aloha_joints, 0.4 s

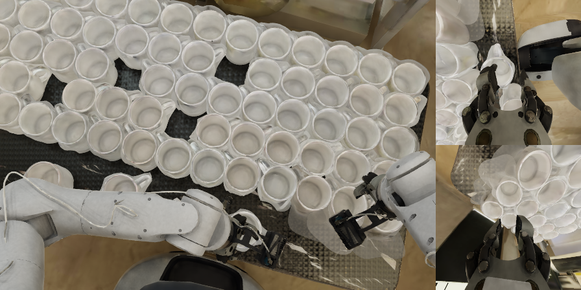R joints 62 -71 -85 -107 -66 -35 -20, 384 -284 206, 0 0 -100, 69 73 0, 30. L joints 41 -65 -18 -118 39 -20 -76, 222 -52 129, -7 -43 -90, -99 16 0, 45. Camera 236 8 1144, 18 5 -98, 26 -97 0
[0.714, -1.136, -0.316, -2.052, 0.683, -0.342, -1.330, 0.37, 1.085, -1.236, -1.481, -1.870, -1.155, -0.607, -0.348, 0.25]

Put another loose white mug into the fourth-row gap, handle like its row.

[0.701, -1.133, -0.294, -2.039, 0.686, -0.346, -1.319, 0.37, 1.085, -1.236, -1.481, -1.870, -1.154, -0.607, -0.348, 0.26]
